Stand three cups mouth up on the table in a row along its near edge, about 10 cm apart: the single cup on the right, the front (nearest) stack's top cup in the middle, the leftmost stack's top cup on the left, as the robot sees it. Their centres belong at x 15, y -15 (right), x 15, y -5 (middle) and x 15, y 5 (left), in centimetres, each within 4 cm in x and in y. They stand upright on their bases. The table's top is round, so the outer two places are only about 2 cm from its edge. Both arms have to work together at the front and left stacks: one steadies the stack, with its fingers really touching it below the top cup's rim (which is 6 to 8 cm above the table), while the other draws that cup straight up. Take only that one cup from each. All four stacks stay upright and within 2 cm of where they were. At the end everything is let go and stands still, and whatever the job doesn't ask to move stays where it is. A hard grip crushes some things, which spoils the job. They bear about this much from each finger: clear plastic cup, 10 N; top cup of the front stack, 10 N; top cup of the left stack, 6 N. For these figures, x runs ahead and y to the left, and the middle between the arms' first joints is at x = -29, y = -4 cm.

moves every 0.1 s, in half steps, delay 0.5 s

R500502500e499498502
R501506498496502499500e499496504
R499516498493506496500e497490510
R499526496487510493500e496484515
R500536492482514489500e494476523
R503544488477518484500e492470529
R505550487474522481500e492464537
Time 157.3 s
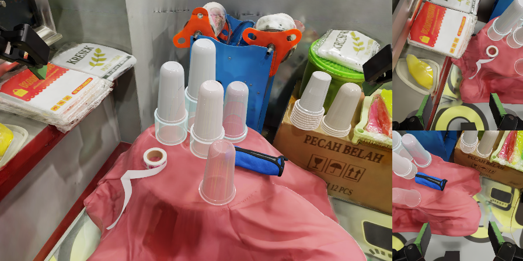C543 R582574355502588547600499499088e565529206 L432572358502587549600499497087e443529208

R508554486473524476500e493460544
R508556484472528474500e491456551
R511558480471530470500e491452558
R514556479470532463500e490450563
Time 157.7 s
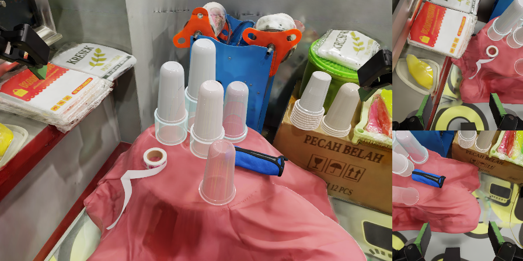C543 R582578354505590543600497496088e564527207 L432572358502587549600499497087e443529208

R516552479471532459500e489448572
R517546482475532454500e490446578
R519538484480532451500e490446584
R518530488485532446500e491448591
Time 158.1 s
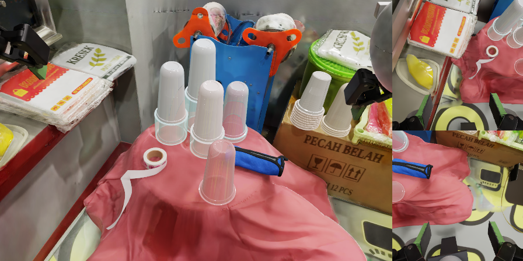C543 R582587351518594529598485485088e563522212 L432572358502587549600499497087e443529208

R515524491490528442500e490450594
R511518497495526439500e489454598
R507510506502520436500e487456604
R500504515508514436500e487460606
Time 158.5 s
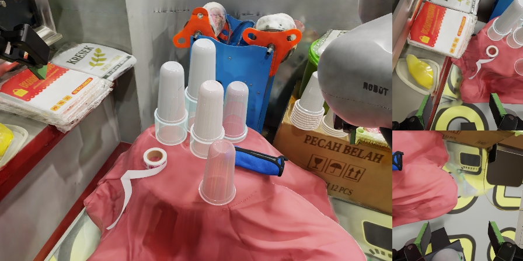C543 R585596347540591511589464473088e561516221 L432572358502587549600499497087e443529208

R494500523515508436500e486466608
R484496531523502438500e486470610
R473494540530496442500e488476610
R459494547535488445500e488480610
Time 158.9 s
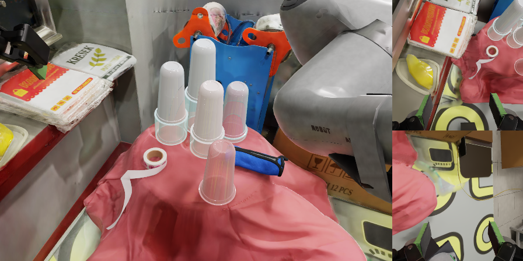C543 R588602344568574499568437463088e558509234 L432572358502587549600499497087e443529208

R447494554542480451500e486486608
R431496558545474456500e487492606
R418498561549468463500e485496604
R406502560551462472500e486500602
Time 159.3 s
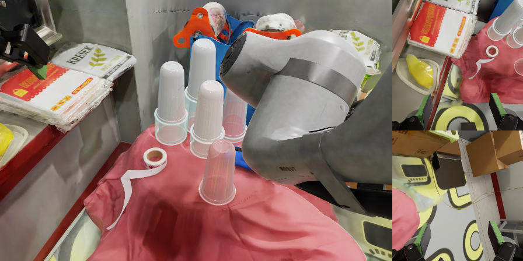C543 R587603346585552501547424456088e556505246 L432572358502587549600499497087e443529208

R396506559553458481500e489504598
R388510555554456491500e489508596
R379512551552454499500e488510592
R371512543552452505500e487514588
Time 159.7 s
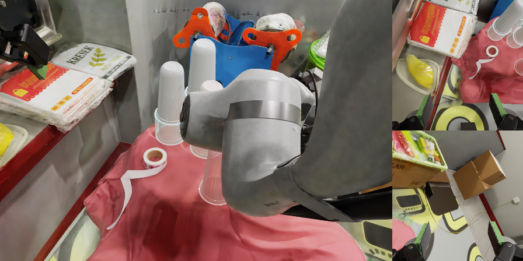C543 R580603352594528518533424444088e554503260 L432572358502587549600499497087e443529208

R367512535551452511500e487516581
R369514528547454518500e488518577
R370514522543456524500e491518574
R376514515538458529500e494520571
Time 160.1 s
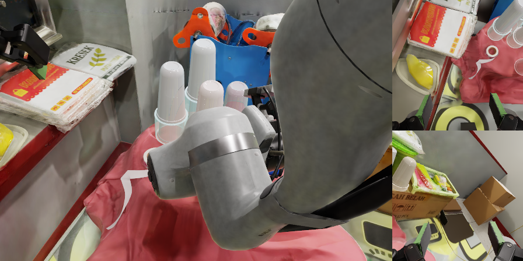C543 R563604361588510546542439432088e551504274 L432572358502587549600499497087e443529208

R383512511535462532500e495520565
R391510505533464533500e496520561
R402506501529468532500e496518555
R413504500525472529500e498518549
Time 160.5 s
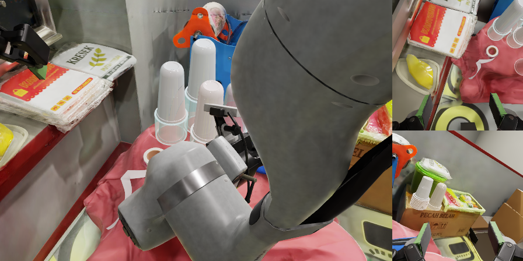C543 R543606364574503568563459433088e549505284 L432572358502587549600499497087e443529208

R424502499520476526500e499516543
R436500498517480523500e499514535
R449498497513484520500e499512527
R464496497511488513500e501508519
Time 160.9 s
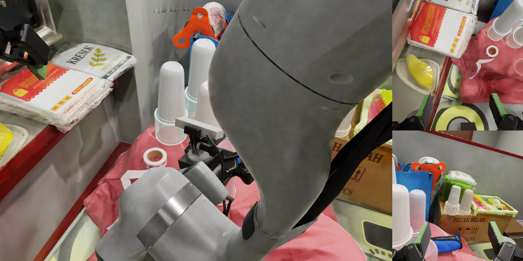C543 R526608365559501581579481442088e548508291 L432572358502587549600499497087e443529208

R477492500508492508500e501506513
R487492503507496504500
R491492504505496503500
R493492504505496503500
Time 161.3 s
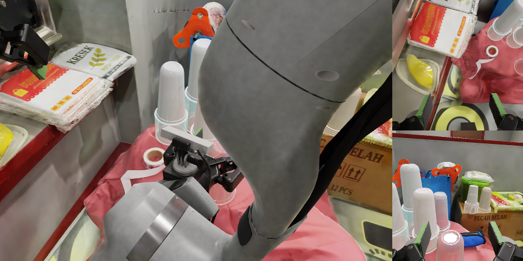C543 R517610364551501586586494449088e548509295 L432572358502587549600499497087e443529208

R495492503505496503500
R495492503506496502500
R497494503
hold
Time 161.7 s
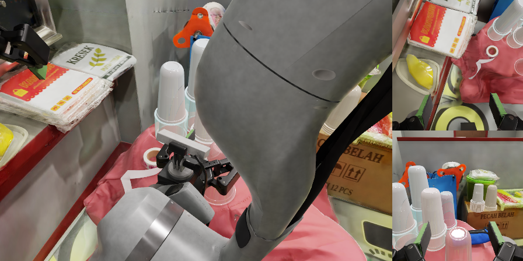C543 R515610364549502587587498451088e548510297 L432572358502587549600499497087e443529208

hold
hold
hold
hold
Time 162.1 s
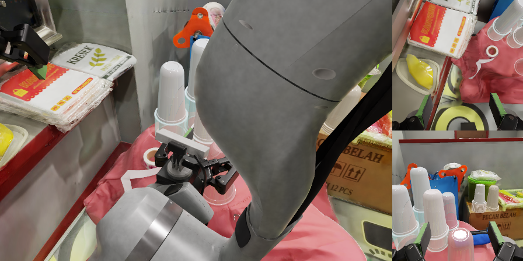C543 R514609364548501588588500452088e548510297 L432572358502587549600499497087e443529208

hold
R502510499
R501520498
R501552496
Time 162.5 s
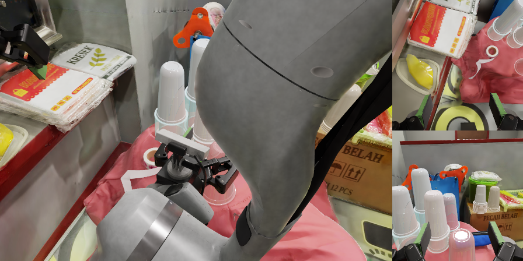C543 R514609364547500588588500453088e548511299 L432572358502587549600499497087e443529208

R499580496
R499574496
R495588497
R492592498
R494578500496506499500
R501600498493508502500
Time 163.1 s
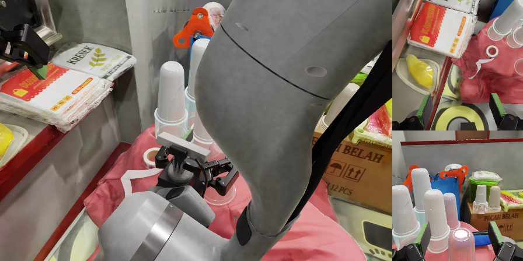C543 R514611364547499588588501453088e547513302 L432572358502587549600499497087e443529208

R505610497490510506500e538694648
R505596497493510504500e531670611
R506590493491510502500
R504574493494508500500
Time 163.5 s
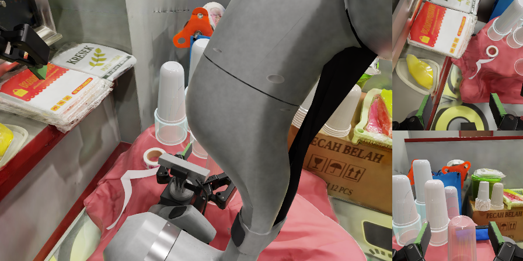C543 R513621363543496590590500457088e546527320 L432572358502587549600499497087e443529208

R501558496497504497500e502588533
R500544500e504574526
R502538499
R506536500498502493500
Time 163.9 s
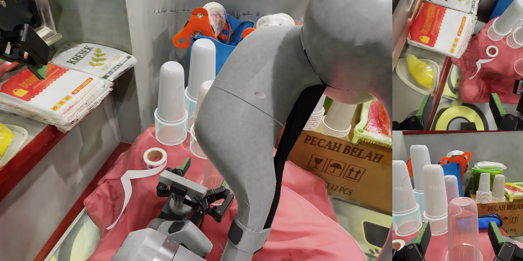C543 R513634363546499589589502454088e550548338 L432572358502587549600499497087e443529208

R506532500496502493500e514560516
R506528502498502493500e518562517
R508530500496502491500
R511536497494504490500
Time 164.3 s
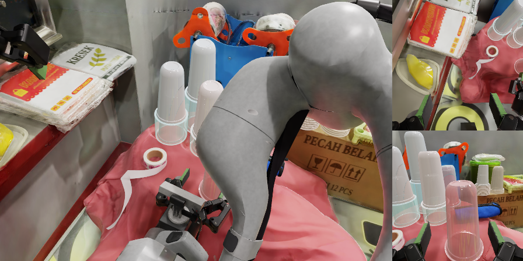C543 R512640363546500589589503454088e551560343 L432572358502587549600499497087e443529208

R509528498494502490500e514548510
R504518499494500490500e511534507
R504514499494500490500
R507512498494502490500
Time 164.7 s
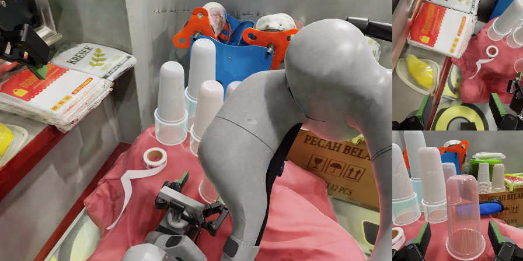C543 R512642363546500589589505454088e552567345 L432572358502587549600499497087e443529208

R504508499495500488500
R502506499495500488500
R502506501496500491500
R502506501498500493500
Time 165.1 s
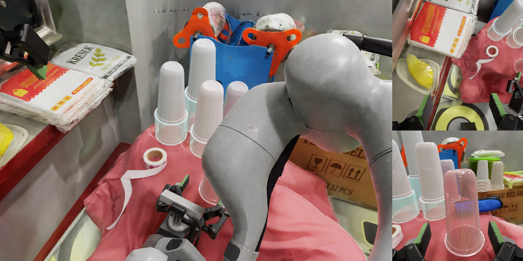C543 R513645363547500588588505453088e554573346 L432572358502587549600499497087e443529208

R502504501
hold
hold
hold
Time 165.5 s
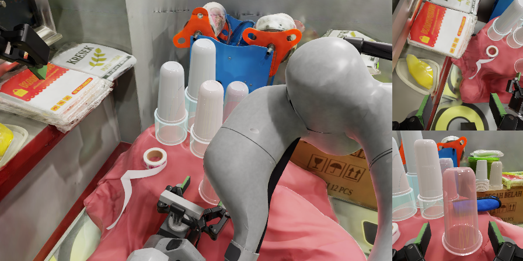C543 R513646363548501588588501452088e555574347 L432572358502587549600499497087e443529208

hold
hold
hold
hold
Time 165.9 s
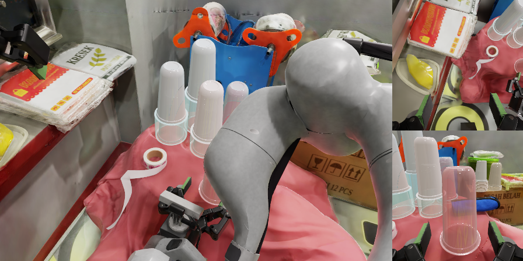C543 R514646363548500588588499452088e555574347 L432572358502587549600499497087e443529208

hold
R502500507
R508498517
R519498536e546500506
R530496551e567496505
R543498563
R556502564
R551504557495500505500
R540498552495496503500e577474497
R529490541498494501500e563476496
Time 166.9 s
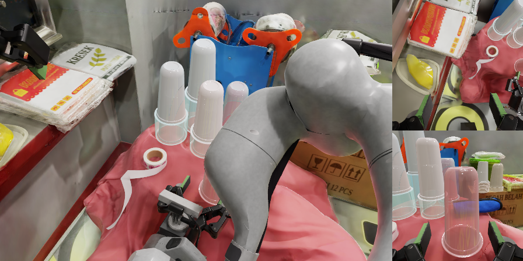C543 R513646365547499588588500453088e556575347 L432572358502587549600499497087e443529208

R522488528496494499500
R517494513496494501490
R509496504496492501490
R504494501498492501491
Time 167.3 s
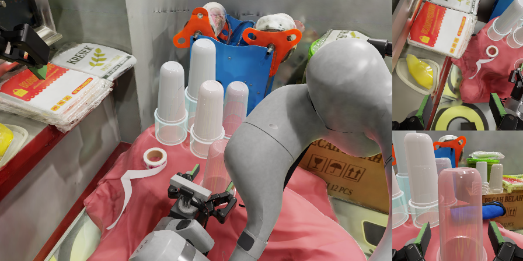C543 R519647374550499587587500450088e565575347 L432572358502587549600499497087e443529208

R504494501498492501500
R506492502498494501500
R507494504498494501500
R507492504
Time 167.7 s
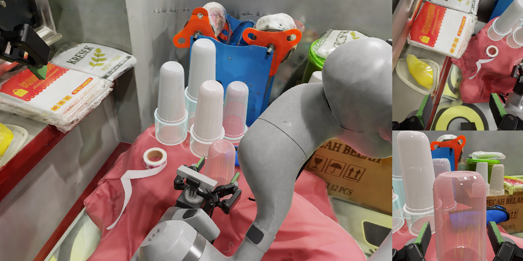C543 R522647378550499587587500450077e571575347 L432572358502587549600499497087e443529208

R507490504
R505490503
R501494502
R498504499
